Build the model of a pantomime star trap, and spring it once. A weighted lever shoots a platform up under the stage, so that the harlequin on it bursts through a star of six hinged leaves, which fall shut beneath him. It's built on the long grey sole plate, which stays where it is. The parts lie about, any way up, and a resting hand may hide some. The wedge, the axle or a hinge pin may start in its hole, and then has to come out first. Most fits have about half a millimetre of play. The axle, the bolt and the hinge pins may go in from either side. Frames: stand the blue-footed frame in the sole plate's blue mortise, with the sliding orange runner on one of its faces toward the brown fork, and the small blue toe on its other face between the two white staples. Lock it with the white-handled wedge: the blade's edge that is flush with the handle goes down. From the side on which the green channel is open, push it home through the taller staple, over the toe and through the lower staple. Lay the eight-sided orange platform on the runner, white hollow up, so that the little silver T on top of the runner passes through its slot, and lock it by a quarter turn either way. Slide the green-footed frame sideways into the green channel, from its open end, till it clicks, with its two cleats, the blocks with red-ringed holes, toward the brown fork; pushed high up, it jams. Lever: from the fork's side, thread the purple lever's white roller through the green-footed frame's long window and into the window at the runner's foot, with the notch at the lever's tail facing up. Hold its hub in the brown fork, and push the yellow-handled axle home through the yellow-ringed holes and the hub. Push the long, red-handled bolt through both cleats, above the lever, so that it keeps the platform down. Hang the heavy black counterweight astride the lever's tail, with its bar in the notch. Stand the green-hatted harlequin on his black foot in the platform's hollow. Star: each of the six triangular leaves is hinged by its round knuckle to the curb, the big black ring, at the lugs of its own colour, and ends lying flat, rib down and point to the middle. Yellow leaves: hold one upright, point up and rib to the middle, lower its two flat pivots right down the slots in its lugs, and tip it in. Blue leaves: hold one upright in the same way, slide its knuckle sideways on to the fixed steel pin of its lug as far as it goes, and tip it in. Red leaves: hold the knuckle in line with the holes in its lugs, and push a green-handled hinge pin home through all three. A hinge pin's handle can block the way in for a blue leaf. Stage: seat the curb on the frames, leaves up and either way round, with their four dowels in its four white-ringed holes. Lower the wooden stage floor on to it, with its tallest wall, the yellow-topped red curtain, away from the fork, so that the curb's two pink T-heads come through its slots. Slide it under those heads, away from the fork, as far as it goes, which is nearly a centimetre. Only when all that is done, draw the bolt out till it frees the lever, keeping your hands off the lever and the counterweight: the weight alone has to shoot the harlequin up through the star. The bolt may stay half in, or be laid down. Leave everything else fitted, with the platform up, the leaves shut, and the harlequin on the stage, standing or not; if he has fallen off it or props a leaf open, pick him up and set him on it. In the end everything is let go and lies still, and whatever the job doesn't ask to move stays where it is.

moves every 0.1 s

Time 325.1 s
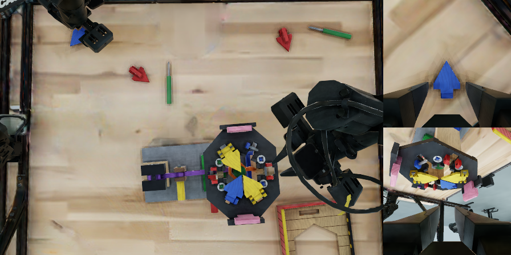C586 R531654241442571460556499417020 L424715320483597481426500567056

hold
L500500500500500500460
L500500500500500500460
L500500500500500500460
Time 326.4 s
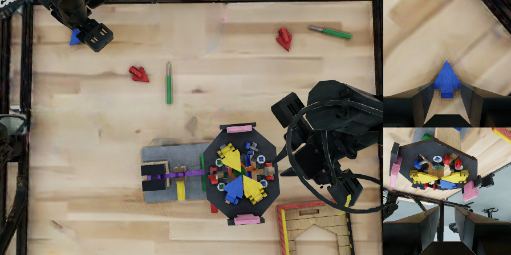C586 R531654241442571460556499417020 L424715320483597481426500567038

L500483500
L500480499
L500488499
L500496500
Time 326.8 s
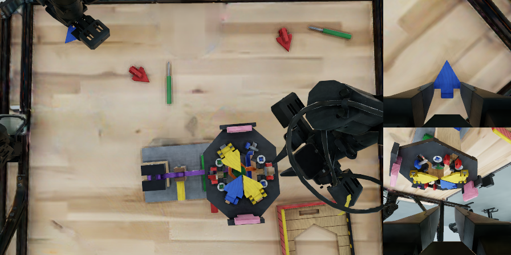C586 R531654241442571460556499417020 L424708319483596480426500567038

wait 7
L503499499500499499490
L514497497501496495490
L528494494501492490490
L542490488500488485490
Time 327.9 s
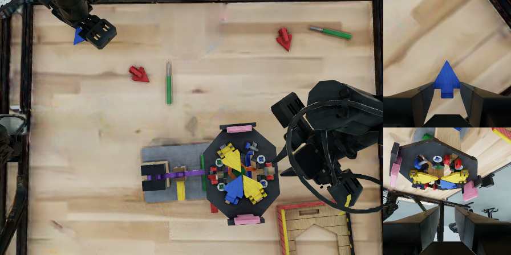C586 R531654241442571460556499417020 L429707318489598481423504563038

L551485483498485481490
L559479478495484478490
L564473472491484477490
L565466467488485476490
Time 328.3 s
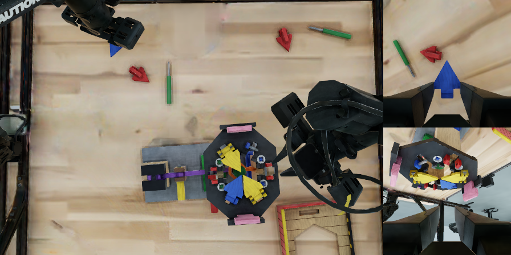C586 R531654241442571460556499417020 L455698309526593475416534541038

L561459462484487477490
L556455458481490478490
L548452456480493480490
L539453456480496483490
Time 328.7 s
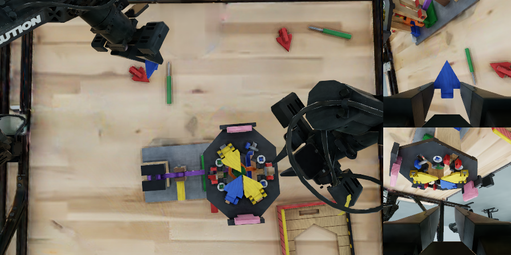C586 R531654241442571460556499417020 L477680292554573459426565517038

L530456459480498486490
L521462464482500490490
L513471473486501493490
L507483484492501496490
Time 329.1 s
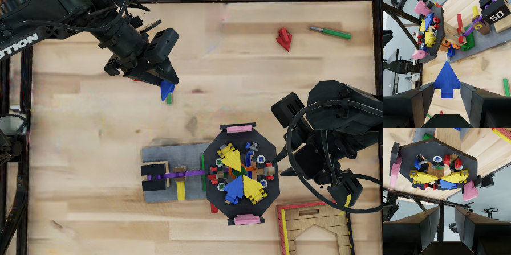C586 R531654241442571460556499417020 L485666280563555446435576501038

L503493493497500498490
L500499498
hold
hold
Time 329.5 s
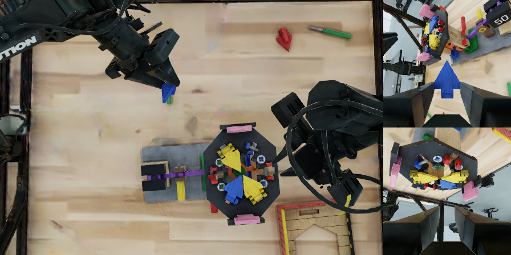C586 R531654241442571460556499417020 L485665279564554445436576500038

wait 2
R498500501502500500500
R491499506506500500500
R481499513512500500500
R472500519517500500500
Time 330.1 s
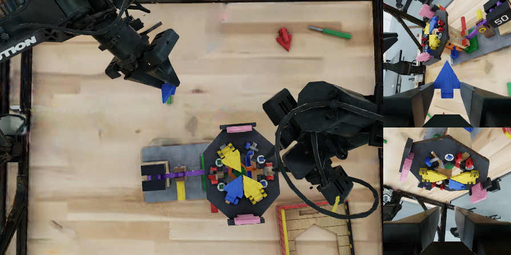C586 R526654245442575468556508418020 L485665279564554445436576500038

R466501524522500500500
R461503528526499499500
R457503531529499497500
R455503531530498496500
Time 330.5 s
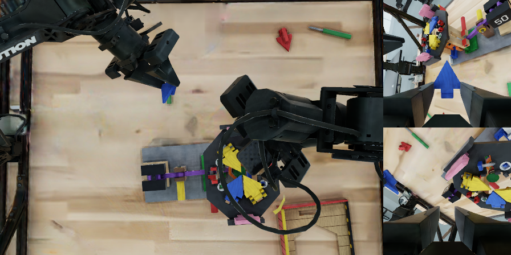C586 R510655256445583495559535427020 L485665279564554445436576500038

R455504531531498495500
R458505529531497495500
R461506526530497494500
R465506523528497493500
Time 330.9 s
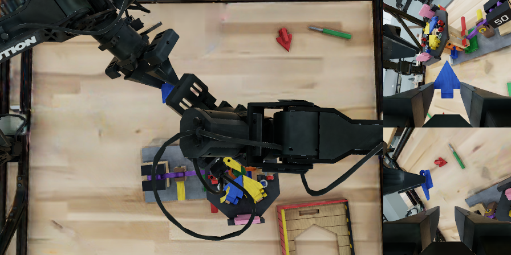C586 R493658267451583527566556450020 L485665279564554445436576500038

R470505518524498493500
R477505514520498494500
R484503510515499496500
R491502506510499497500
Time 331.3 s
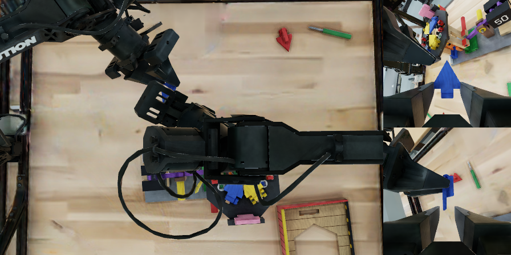C586 R485660272456577546572561467020 L485665279564554445436576500038

R496501502504500499500
hold
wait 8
R499501500
R498503501501499500500
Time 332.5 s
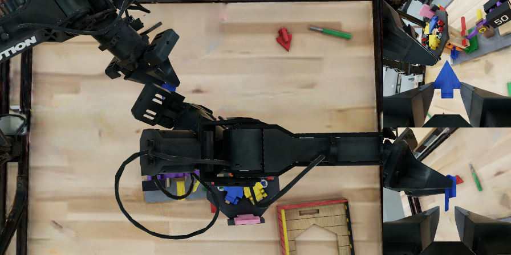C586 R484660273456576547573561469020 L485665279564554445435576500038

R498504502
R498504502
R498502502501499499500
R497503502
